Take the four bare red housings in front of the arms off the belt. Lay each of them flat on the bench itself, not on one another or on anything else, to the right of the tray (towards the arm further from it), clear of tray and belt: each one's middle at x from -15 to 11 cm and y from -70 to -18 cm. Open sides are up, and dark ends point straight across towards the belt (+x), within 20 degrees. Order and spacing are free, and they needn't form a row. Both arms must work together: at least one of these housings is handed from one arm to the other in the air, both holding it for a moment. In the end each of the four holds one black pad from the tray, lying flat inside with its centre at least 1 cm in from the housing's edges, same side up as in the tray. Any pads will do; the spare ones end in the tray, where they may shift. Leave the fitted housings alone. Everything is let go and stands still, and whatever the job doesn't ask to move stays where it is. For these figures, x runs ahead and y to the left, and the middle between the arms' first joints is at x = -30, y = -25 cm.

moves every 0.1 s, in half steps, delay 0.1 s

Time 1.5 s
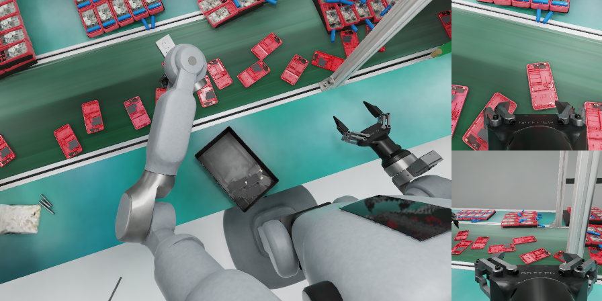C579 R590659313455523587589503545103e656606171 L453686355475587542581495558082e457631236

L483562566487480494500
L487554527492488498500
L487538500494496500500e492480516
L498512499e485482508
L491496501
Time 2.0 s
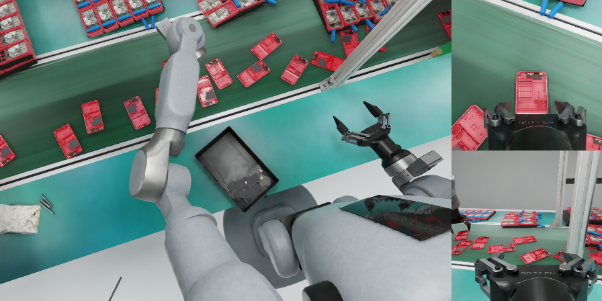C579 R590659313455523587589503545103e656606171 L452697368475591533574497567082e465625255

L496500499
hold
hold
L500506500
L500510500
L500508500
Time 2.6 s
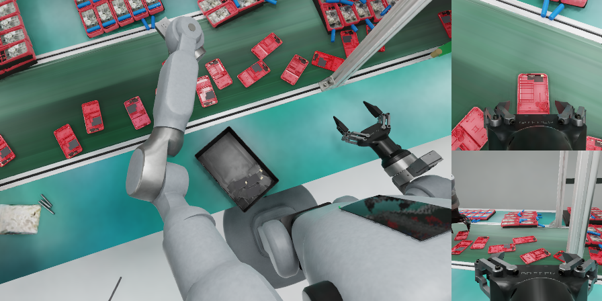C579 R590659313455523587589503545103e656606171 L451698368474591533574497567082e463624255

L504510501e480480504
L504512501e477476505
L492506499
L496508501
L499510502
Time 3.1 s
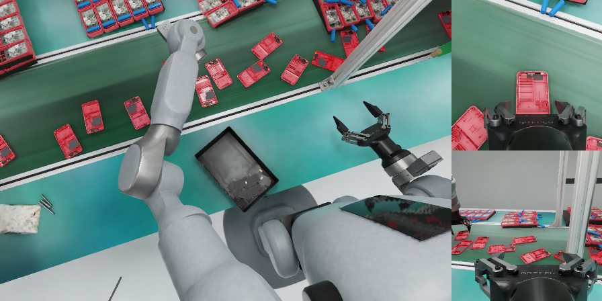C579 R590659313455523587589503545103e656606171 L451700368474591532574497567082e461621256

L502508501e486484504
L502506501e484480505
L494504500
L496508499
L501510498
